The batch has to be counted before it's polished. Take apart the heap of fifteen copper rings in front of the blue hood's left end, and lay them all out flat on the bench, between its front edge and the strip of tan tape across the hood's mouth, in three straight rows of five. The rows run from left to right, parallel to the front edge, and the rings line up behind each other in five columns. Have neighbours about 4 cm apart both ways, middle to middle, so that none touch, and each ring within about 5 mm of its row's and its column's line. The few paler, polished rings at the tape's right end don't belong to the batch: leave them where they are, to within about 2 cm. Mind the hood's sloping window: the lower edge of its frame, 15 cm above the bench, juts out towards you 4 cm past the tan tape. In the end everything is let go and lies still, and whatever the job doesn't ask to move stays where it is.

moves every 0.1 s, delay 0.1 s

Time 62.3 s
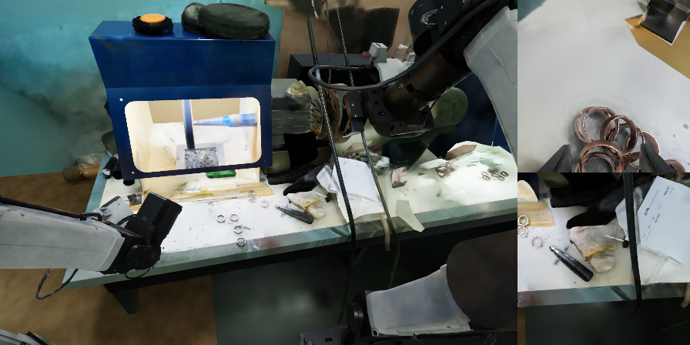C542 R555563354490588547599502517098 L434634338454566560566480572037

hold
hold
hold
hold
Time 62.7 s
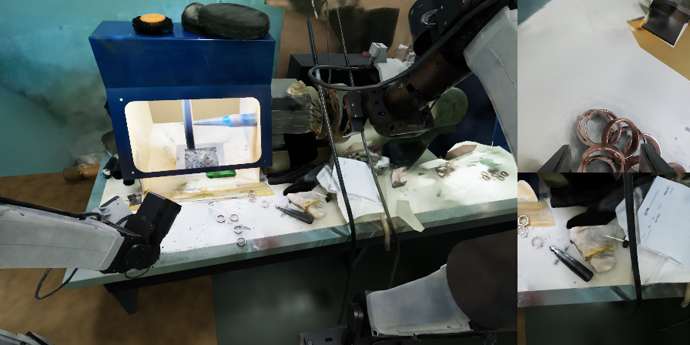C542 R555563354490588547599502517098 L433634338454566559566480573037

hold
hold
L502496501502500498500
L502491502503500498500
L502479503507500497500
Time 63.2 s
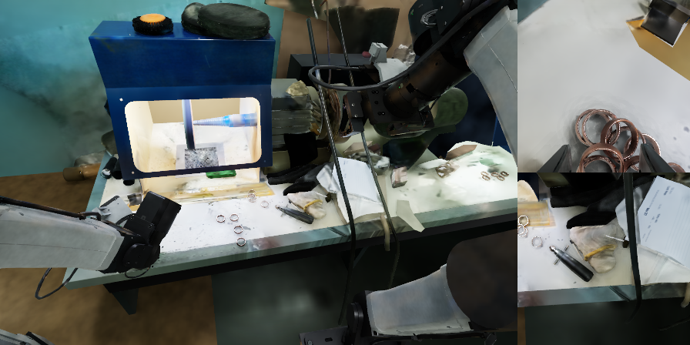C542 R555563354490588547599502517098 L434634339455566560566479573037

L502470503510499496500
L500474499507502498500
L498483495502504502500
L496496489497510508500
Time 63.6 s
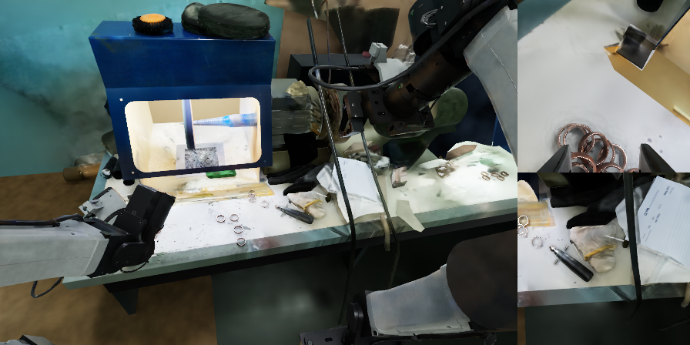C542 R555563354490588547599502517098 L434625340458562566565470570037

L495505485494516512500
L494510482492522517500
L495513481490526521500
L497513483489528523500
